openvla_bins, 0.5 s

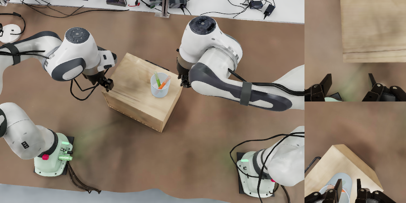R 125 -88 900, -2 33 94, 27 91 -32, 31. L -230 -69 971, -1 38 92, 89 42 -16, 70. Camera 1164, 1 -39 -92

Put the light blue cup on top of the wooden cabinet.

127 128 128 127 128 128 93 128 128 128 128 128 128 204
